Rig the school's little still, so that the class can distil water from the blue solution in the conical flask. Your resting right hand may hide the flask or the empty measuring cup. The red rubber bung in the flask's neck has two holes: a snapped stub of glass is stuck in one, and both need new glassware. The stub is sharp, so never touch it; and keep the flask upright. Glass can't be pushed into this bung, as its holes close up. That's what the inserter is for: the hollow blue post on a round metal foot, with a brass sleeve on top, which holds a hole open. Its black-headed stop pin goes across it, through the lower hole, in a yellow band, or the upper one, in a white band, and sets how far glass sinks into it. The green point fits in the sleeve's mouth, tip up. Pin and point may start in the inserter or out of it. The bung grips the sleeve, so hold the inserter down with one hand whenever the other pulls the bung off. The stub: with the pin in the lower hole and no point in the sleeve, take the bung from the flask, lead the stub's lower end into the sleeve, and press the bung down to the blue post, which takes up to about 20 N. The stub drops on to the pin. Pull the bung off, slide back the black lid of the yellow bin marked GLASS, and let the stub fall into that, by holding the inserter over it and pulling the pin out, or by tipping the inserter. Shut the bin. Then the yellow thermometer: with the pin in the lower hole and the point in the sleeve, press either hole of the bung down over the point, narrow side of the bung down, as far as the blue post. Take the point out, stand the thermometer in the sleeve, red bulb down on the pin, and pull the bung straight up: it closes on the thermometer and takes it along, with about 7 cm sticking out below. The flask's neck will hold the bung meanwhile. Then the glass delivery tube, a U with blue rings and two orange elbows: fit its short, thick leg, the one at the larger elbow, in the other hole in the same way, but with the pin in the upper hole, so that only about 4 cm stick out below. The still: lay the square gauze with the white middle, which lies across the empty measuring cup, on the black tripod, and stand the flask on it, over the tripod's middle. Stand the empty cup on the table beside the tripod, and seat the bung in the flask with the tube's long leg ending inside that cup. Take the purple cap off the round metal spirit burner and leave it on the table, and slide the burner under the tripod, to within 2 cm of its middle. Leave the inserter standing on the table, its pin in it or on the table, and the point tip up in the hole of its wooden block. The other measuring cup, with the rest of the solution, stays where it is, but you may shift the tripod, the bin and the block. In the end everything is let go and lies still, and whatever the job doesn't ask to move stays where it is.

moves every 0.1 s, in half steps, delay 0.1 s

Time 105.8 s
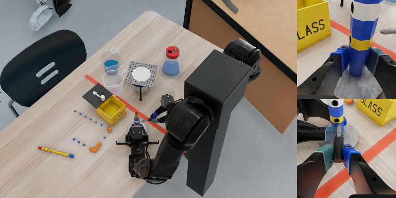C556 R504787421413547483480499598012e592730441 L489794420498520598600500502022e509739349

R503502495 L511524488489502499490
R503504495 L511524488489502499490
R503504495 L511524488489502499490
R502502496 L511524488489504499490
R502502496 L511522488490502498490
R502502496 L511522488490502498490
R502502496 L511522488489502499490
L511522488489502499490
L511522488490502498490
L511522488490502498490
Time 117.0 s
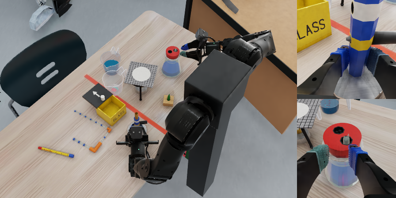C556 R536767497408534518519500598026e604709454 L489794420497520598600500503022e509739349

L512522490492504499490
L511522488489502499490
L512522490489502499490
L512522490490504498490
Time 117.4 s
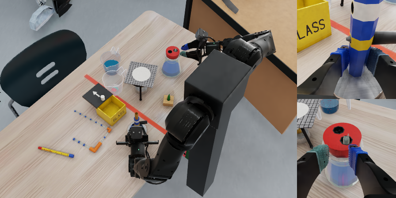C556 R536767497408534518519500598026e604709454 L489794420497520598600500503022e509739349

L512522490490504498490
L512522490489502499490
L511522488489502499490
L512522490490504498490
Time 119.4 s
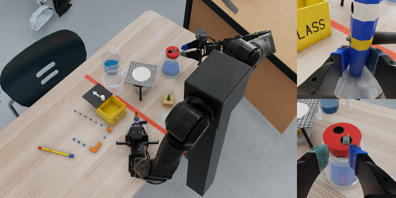C556 R536767497408534518519500598026e604709454 L489794420498520598600500503022e509739349

R500500500500500500540 L512522490489502499490
R498500501500500500537 L512522490489502499490
R500500500500500500518 L512522490490504498490
R498500501500500500507 L512522490490504498490
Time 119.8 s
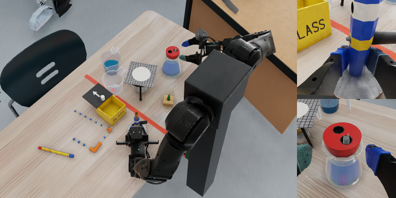C556 R536767497408535518519500598076e603709454 L489794420497520598600500503022e509739349

L511522488490504498490
R483510504 L511522488489502499490
R472520507 L512522490489502499490
R465520505 L512522490490504498490
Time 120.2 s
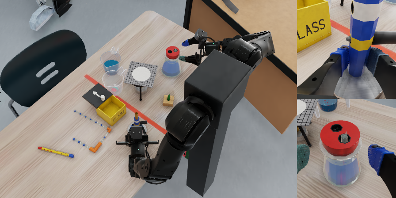C556 R534769498408535519520499598076e602710454 L489794420497520598600500503022e509739349

R474518506 L512522490490504498490
R486512501 L512522490490502498490
R486508499 L512522490489502499490
R483508498 L512522490489502499490
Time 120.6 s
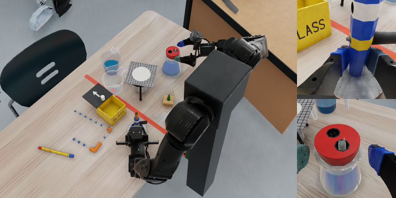C556 R531771500408535519520499598076e598714454 L489794420497520598600500503022e509739349

R480508498 L512522490490504498490
R483508498 L512522490490504498490
R483508498e485502510 L511522488490504498490
R482506499e483502511 L511522488489504499490
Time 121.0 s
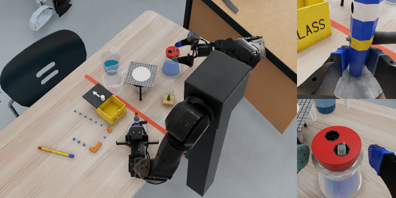C556 R528773500408535519520500598076e597716454 L489794420498520598600500503022e509739349

R489504499 L512522490489502499490
R493502498 L512522490489502499490
R495502497 L512522490490502498490
R495500497 L512522490490504498490
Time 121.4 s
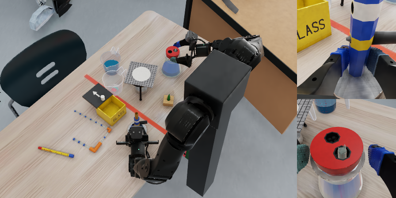C556 R527773500408535518519499598076e595715455 L489794420497520598600500503022e509739349

R496500498 L511522488490504498490
R496500498 L511522488490504498490
R496500498 L511522488490502498490
R495500497 L511522488489502499490
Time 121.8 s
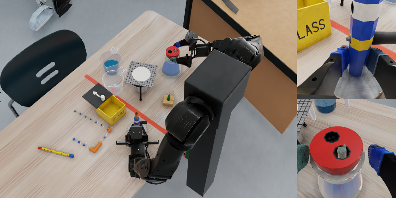C556 R527773500408535519520499598076e595716455 L489794420498520598600500502022e509739349

R495500497 L512522490489502499490
R495500497 L512522490490502498490
R495498497 L512522490490502498490
R495498497 L511522488490504498490
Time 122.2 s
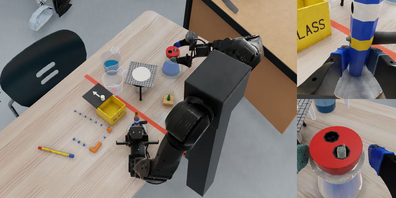C556 R527773500408536519520499598076e595716455 L489794420497520598600500503022e509739349

R495498497 L511522488490504498490
R495500497 L512522490492502499490
R495500497 L512522490489502499490
R495498497 L511522488489502499490
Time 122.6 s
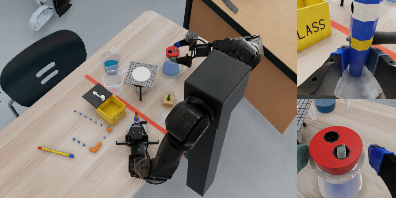C556 R527773500408536519520499598076e595716455 L489794420497520598600500503022e509739349

R493498495 L512522490490504498490
R495500497 L512522490490504498490
R495500497 L511522488489502499490
R495500497 L511522488489502499490
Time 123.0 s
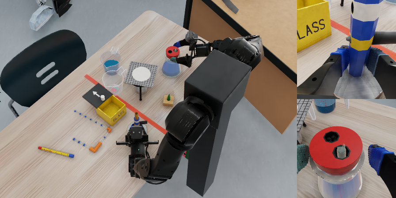C556 R527773500408535519520499598076e595716455 L489794420498520598600500503022e509739349

R493498495 L512522490490504498490
R493498495 L512522490490504498490
R496500498 L512522490490502498490
R496500498 L511522488489502499490
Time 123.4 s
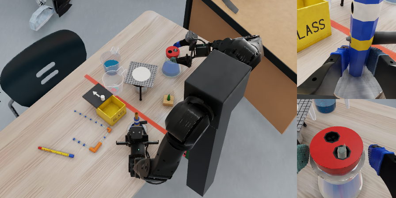C556 R527773500408535519520499598076e595716455 L489794420498520598600500503022e509739349

R496498498 L512522490489502499490
L512522490490504498490
L512522490490504498490
L511522488490504498490
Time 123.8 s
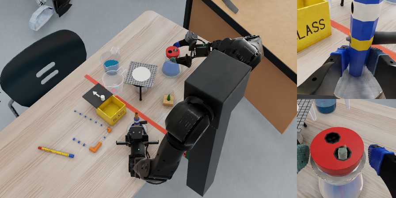C556 R527773500408535519520499598076e595716455 L489794420497520598600500503022e509739349

L511522488489502499490
L512522490489502499490
R499500498500500503460 L512522490490502498490
R499500498500500503460 L512522490490504498490
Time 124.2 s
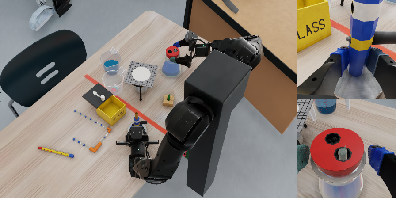C556 R527773500408534518519500598063e595716455 L489794420497520598600500503022e509739349

R499502498500500500460 L511522488490504498490
R499502498499500498460 L511522488489504499490
R500502500499500498460 L512522490489502499490
R502504499499500498460 L512522490490502498490
